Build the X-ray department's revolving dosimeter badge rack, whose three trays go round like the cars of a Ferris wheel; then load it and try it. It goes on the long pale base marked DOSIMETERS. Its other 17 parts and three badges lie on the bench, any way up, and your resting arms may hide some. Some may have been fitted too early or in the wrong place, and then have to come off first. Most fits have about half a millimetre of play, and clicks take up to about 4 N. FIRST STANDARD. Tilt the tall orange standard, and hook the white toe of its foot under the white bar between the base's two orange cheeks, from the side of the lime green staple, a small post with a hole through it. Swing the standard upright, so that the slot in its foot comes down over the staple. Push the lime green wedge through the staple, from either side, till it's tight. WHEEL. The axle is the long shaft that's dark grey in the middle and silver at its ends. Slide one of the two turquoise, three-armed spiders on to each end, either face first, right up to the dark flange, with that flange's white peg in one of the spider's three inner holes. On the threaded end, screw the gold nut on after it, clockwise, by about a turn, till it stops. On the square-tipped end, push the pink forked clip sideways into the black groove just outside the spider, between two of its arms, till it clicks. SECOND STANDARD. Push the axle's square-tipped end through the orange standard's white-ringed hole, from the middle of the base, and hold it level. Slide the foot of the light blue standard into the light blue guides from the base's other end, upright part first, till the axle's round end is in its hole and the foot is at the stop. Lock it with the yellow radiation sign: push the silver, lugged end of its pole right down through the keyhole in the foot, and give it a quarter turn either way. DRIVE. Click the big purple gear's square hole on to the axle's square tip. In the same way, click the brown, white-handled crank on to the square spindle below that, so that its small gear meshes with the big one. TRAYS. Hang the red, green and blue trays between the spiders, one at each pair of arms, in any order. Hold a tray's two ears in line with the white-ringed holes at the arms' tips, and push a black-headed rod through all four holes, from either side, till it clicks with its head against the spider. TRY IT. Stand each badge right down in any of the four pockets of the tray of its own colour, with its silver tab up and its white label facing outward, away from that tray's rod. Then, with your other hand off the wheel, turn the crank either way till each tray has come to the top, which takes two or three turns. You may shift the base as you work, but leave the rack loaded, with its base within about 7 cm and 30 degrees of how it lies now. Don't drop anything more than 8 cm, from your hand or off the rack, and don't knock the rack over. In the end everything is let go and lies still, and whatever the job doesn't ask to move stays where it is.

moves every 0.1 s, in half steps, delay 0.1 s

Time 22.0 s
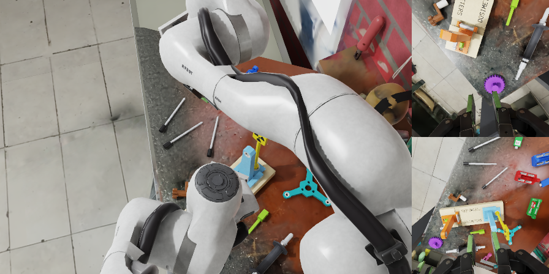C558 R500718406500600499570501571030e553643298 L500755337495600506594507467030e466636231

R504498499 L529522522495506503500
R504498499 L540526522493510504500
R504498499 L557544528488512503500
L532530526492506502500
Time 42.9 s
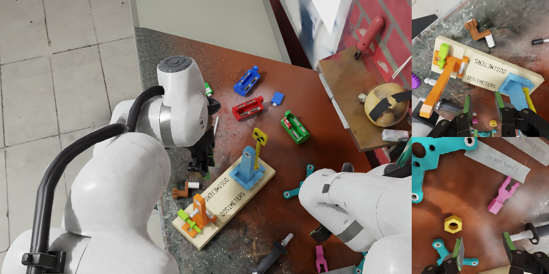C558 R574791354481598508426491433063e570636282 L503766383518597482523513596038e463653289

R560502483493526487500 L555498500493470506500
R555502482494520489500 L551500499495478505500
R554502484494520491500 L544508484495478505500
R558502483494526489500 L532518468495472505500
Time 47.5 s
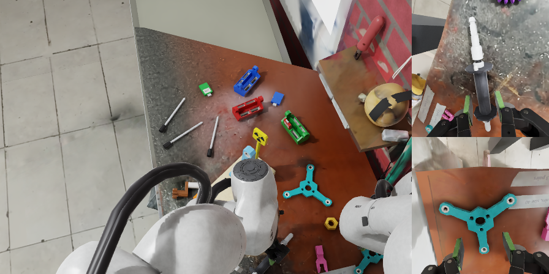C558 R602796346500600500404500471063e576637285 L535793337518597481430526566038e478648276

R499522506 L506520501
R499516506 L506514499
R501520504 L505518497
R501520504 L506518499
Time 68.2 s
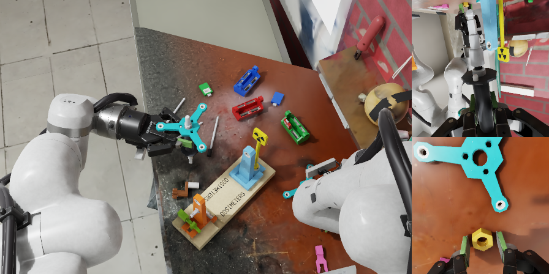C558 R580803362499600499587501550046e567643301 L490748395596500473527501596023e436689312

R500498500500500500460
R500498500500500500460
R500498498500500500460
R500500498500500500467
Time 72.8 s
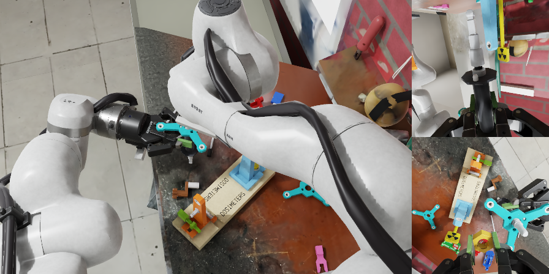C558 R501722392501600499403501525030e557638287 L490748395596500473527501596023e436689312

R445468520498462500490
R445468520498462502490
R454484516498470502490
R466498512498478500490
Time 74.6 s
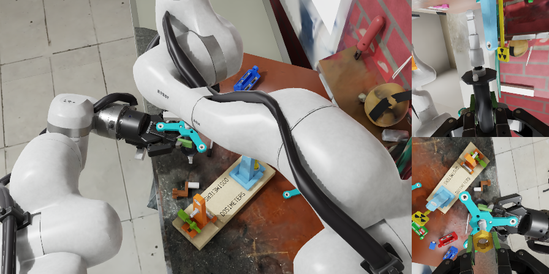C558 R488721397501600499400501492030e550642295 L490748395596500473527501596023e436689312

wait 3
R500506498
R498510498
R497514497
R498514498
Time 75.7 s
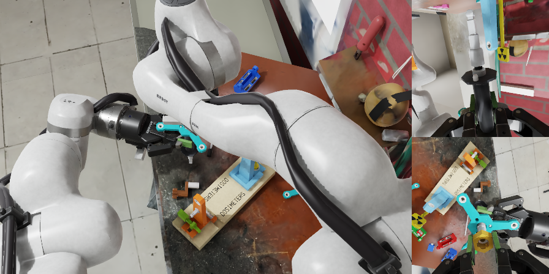C558 R487725396501600499400501492030e549642296 L490748395596500473527501596023e436689312

R500514498
R500512498
R500512500
R500512500
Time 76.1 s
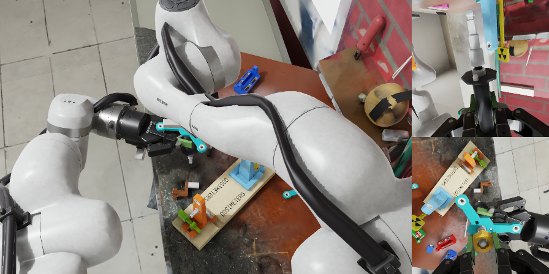C558 R487728396501600499400501492030e549643296 L490748395596500473527501596023e436689312

R500514500
R500514500
R500512500
R500514500
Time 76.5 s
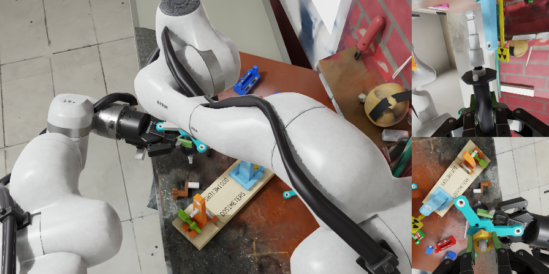C558 R487730396501600499400501492030e549643296 L490748395596500473527501596023e436689312

R500514498
R500514498
R500514498
R500512500
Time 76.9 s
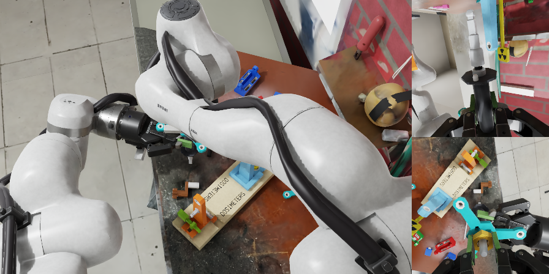C558 R487733396501600499400501492030e549643296 L490748395596500473527501596023e436689312

R500510500
R500508500
R500506498
R500506498
R500506498
R500506498
R500508498
R500508498
R500510498500516500490
R500512498500532500490
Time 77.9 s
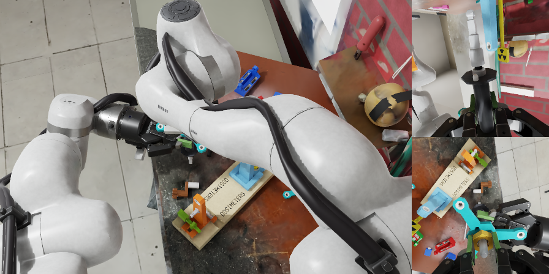C558 R487733396501600499400501496030e549643296 L490748395596500473527500596023e436689312

R498512498500566500490
R498512498500596500490
R498512498502606498490
R498514498502608498490
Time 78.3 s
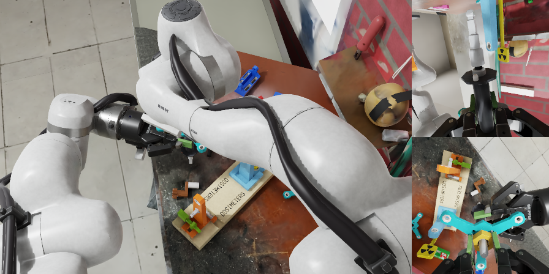C558 R487733396501600499411501547030e549643296 L490748395596500473527500596023e436689312

R496514499502608500490
R498514498500610500490
R498514500500610500490
R500514500500606498490
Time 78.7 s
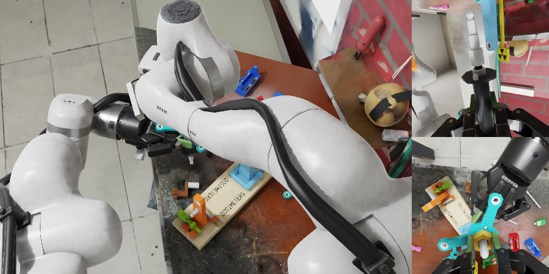C558 R487733396500600499480501598030e548643296 L491748395596500473527501596023e435689312

R500514498500564498490
R500514500500566498490
R500514500500594500490
R500514500500608498490
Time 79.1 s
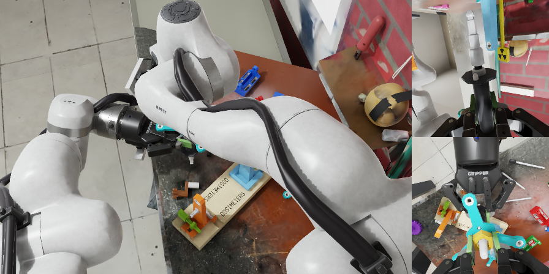C558 R487733396500600499540501592030e548643296 L490748395596500473527501596023e435689312

R500514500500608498490
R500514500500578498490
R500514498500550500490
R500514500500540500490
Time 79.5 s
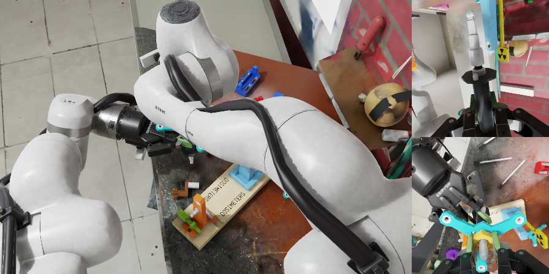C558 R487733396500600499584500554030e547643296 L490748395596500473527501596023e435689312

R500514500500538500490
R500514500500538500490
R500514500500538500490
R500514500500536500490
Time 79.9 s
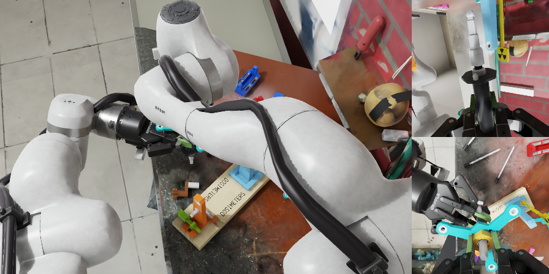C558 R487734396500600499596500528030e547643295 L490748395596500473527501596023e435689312

R500514500500538500490
R500514500500538500490
R502514500500538500490
R502514500500538500490
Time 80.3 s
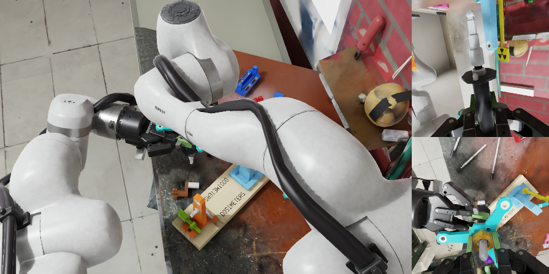C558 R487734396500600499600500501030e547643295 L490748395596500473527501596023e435689312

R500514500500538500490
R500514500500538498490
R500514500500538498490
R502514500500538500490
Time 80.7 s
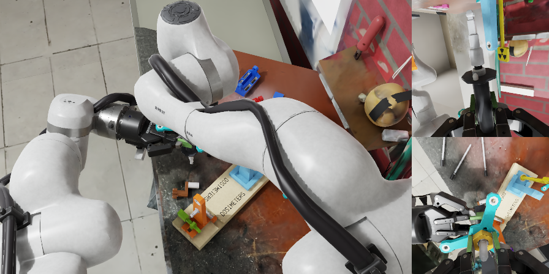C558 R487734396500600499596500473030e547643295 L490748395596500473527501596023e435689312

R502514500500538500490
R502514500500536500490
R502514500500536500490
R502512500500538500490
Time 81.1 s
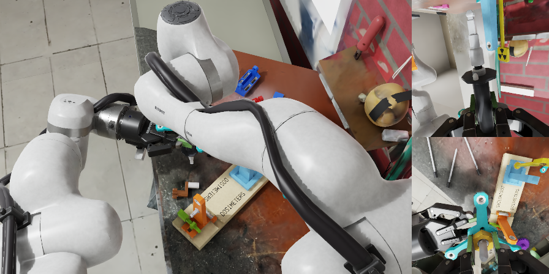C558 R487734396500600499586500448030e546643295 L490748395596500473527501596023e436689312

R502512500500538500490
R500512500500538498490
R500512500500538498490
R502512500500538500490
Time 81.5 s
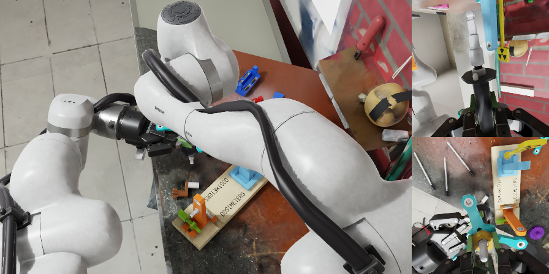C558 R487734397500600499568499427030e546643295 L490748395596500473527501596023e436689312

R502512500500538500490
R502512500500538500490
R500512500500538500490
R500512500500538500490
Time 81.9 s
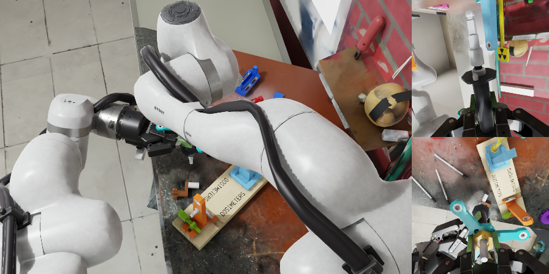C558 R487734397500600499545499411030e546643295 L490748395596500473527501596023e436689312

R500512498500540500490
R500500500500500500490
R500500500500500500490
R502500500500510500490
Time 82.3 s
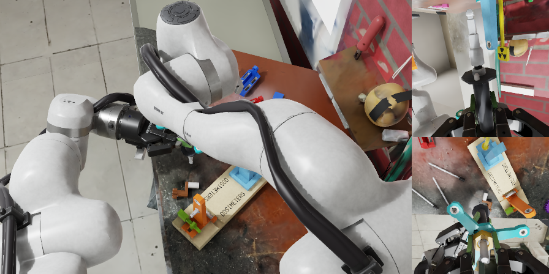C558 R487733396500600499535499406030e546643295 L490747395596499473527500596022e435689312

R502504500500506500490 L500506500
L500506500
R500504500 L500506500
L500506500
L500506500
L500504500
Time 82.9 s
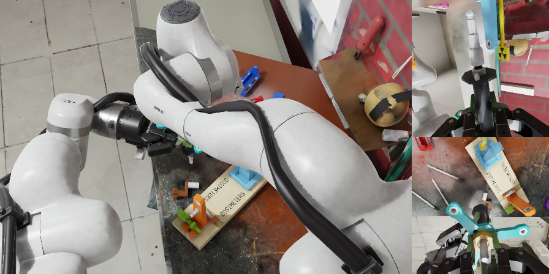C558 R487734396500600499532499405030e546643295 L490747395596500473527501596022e435689312

hold
hold
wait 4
R500498500500502500514
R500498500500502500514
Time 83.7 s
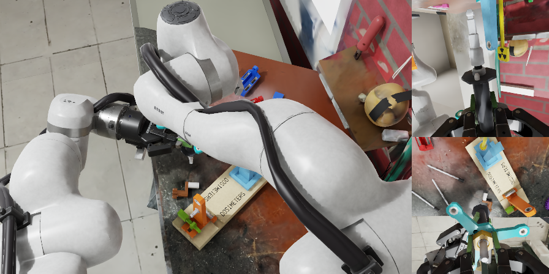C558 R487734396500600499532499405030e546643295 L490748395596500473527501596022e436689312

R500498500500500500514
R500500498500500500507
R502478498
R502456498
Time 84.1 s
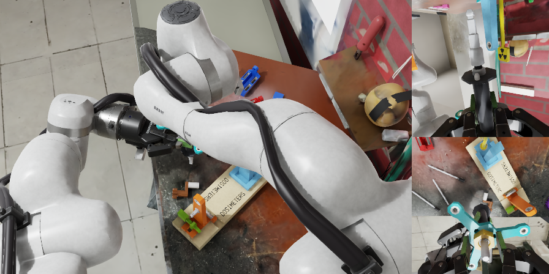C558 R487733397500600500532500405044e546643294 L490748395596500473527500596022e436689312

R508440492
R516442488500504498500
R534486476500512498500
R546522466500518498500
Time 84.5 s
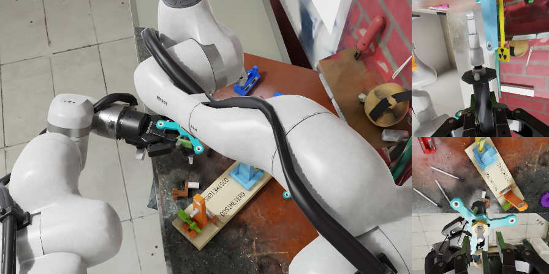C558 R490723394500600499528499404044e550641291 L490748395596500473527500596022e436689312

R545540464500514500500
R542532466502514502500 L500500500515500495490
R545530464502516500500 L500500500529500492490
R553538460502518500500 L498502500533500491490
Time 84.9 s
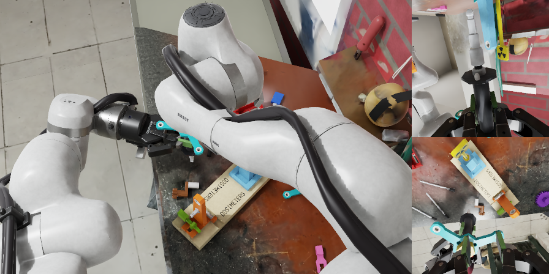C558 R499730387500600499516499401044e556638286 L491747395596500473526489596022e435689312

R530524477502510500500 L498502498520500496490
R532522479502510500519 L498502498535500490490
R540530475500516498519 L500502498558500483490
R555544463500518500516 L500504498568500481490
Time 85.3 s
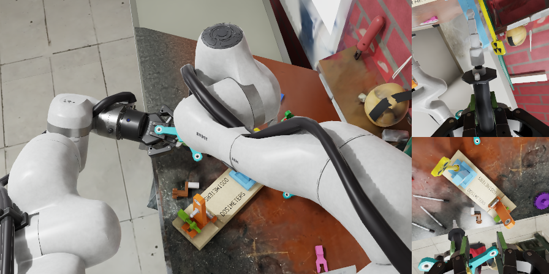C558 R506737381500600498505498400056e562637282 L491747396596500474524460588022e435689312

R535522480502510500507 L498504498539500490490
R532524489502510500500 L498502498539500490490
R541534491502516498500 L500500498556500484490
R559552487502518500500 L500502498566502482490
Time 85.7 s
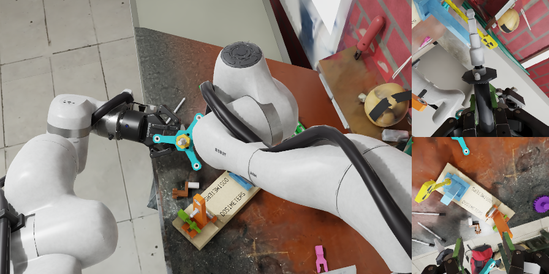C558 R515743378500600498495498400063e566636279 L491747396597499474518428567022e434689311

R537528492502510500500 L500504498539502490490
R533524493502510500500 L498504500539500490490
R542534495502514500500 L498502500558500485490
R560550493502518500500 L498502498568500481490
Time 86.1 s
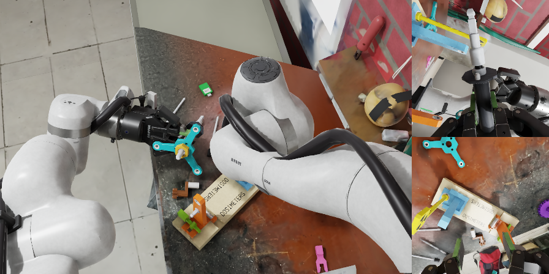C558 R523751376500600499485499401063e568636277 L491747396596500474509407535022e433689311

R536530494502510500500 L499502496539500490490
R530524496500510500500 L500502498539500490490
R540534493500514500500 L498502498556500486490
R562550493500518500500 L498502498568502481490
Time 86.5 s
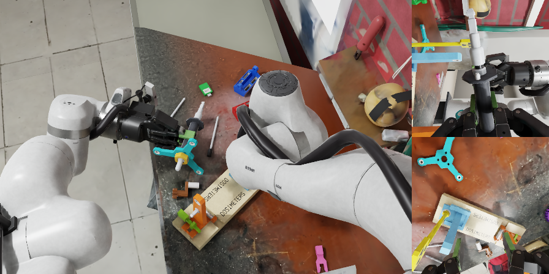C558 R532758375500600499475499403063e569636277 L491747396596500474499400498022e431689311

R534532497502510500500 L498502498539500490490
R529528500502510500500 L500504498539500490490
R539536502502514498500 L500500500558500483490
R562552501500518498500 L497500497568502481490
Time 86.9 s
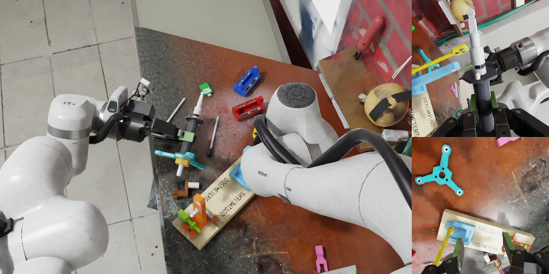C558 R540765375500600500465499406063e569636279 L491747396596500473489408461022e430690311

R535530501502510500500 L498504498539500490490
R528526508500510500500 L498504500539500490490
R536536513500514502500 L500500500556500484490
R555554519500518500500 L498502498568500481490
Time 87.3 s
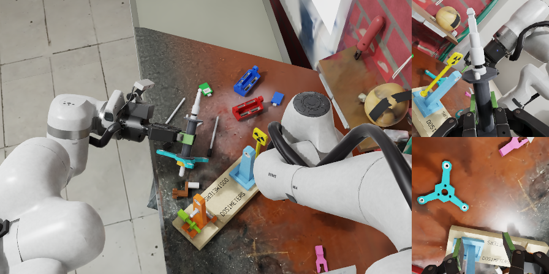C558 R549772376500600499456499410063e568637283 L491747396596500473481431431022e429690310

R532532514502510500500 L496504499539500490490
R525526511500510500500 L500504498539500490490
R534532517500514502500 L502500500558502483490
R555552525500518500500 L500502498566502482490
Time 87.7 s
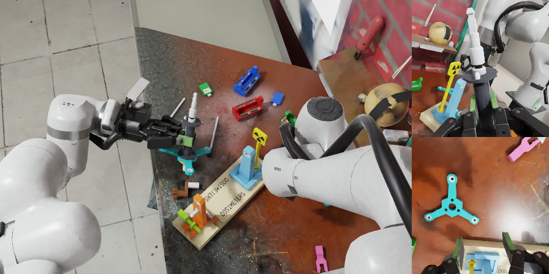C558 R557780379499600500447500415063e564638289 L491747395596500473475464410022e427690310

R530534518500510500500 L496504499539500490490
R519524514500508500500 L496504501523500495490
R523520511500510502500 L500500500523500493490
R533532511500510500500 L500500498523500493490
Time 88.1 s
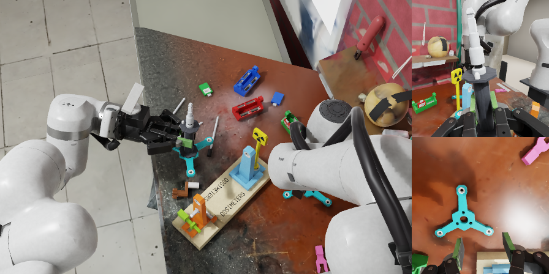C558 R564786382500600500440500420063e561641297 L491747395596500473473489404022e426691309

R525528513500506500500 L498502498517500494490
R512518510500506500500 L498502498514500497490
R510510506 L498502500510500498490
R510508506500502500500
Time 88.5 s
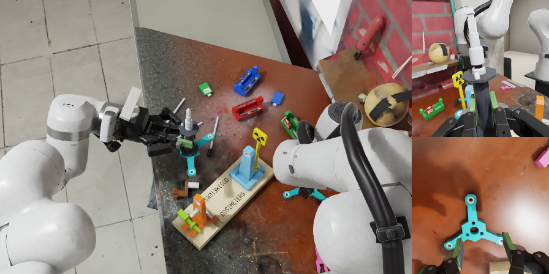C558 R568791384500600500436500423063e559643302 L491747395596500473473499404022e426691309

R508510507500502500500
R510512506500504500500
R507512505
R507510505500504502500
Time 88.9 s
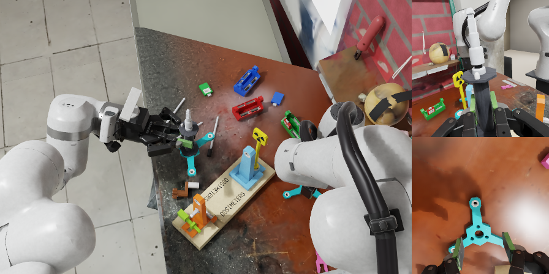C558 R570792385500600500434500425063e558644304 L490747395596500473473500404022e426691309

R510510506
R505508505
hold
hold
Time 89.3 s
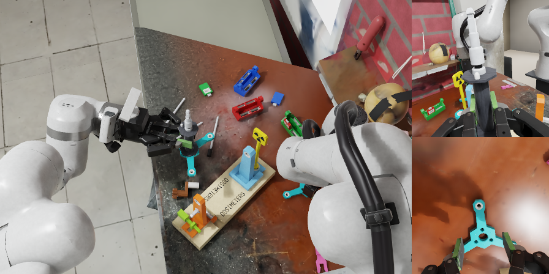C558 R571794385500600500433500425063e558645305 L490747395596500473473500404022e426691309

hold
hold
R500514500
R500526500
R500526502
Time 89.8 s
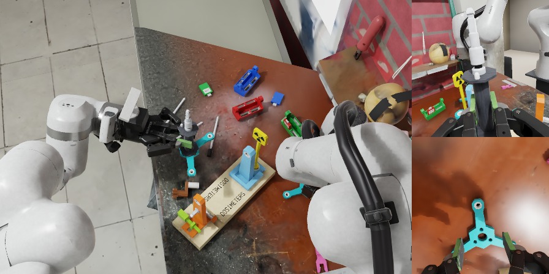C558 R571796385499600500433500425063e558646306 L490747395596500473473500404022e426691309

R498520502
R498514502
R500518500
R500516502
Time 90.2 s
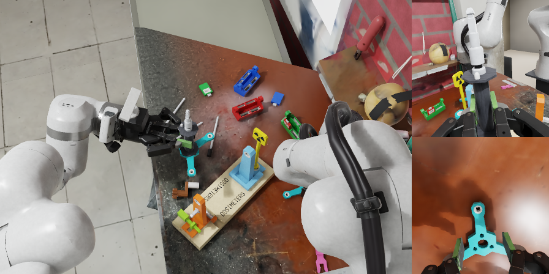C558 R571800385500600500433500426063e557648310 L490747395596500473473500404022e426691309

R498514502
R500514502
R500516500
R498508500
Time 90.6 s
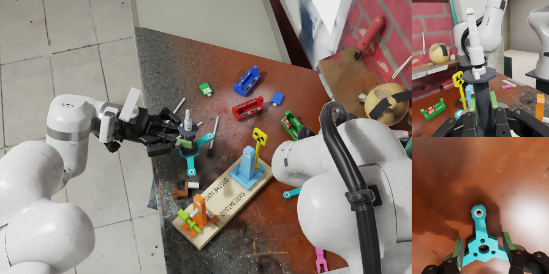C558 R571803385500600500433500425063e556649312 L490747395596500473473500404022e426691309

hold
R500498502500500498460
R500500500500500498460
R500500500500500498460
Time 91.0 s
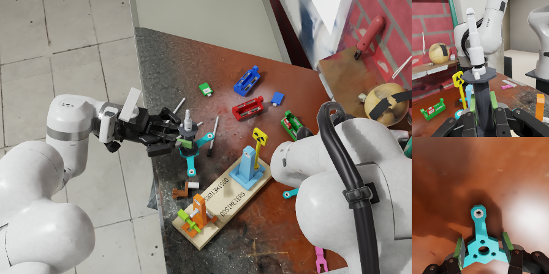C558 R571803386500600500433500425050e556650312 L490747395596500473473500404022e426691309

R502500500500500500460
R502500500500502500460
R502500500500502500460
R500500498500500500460
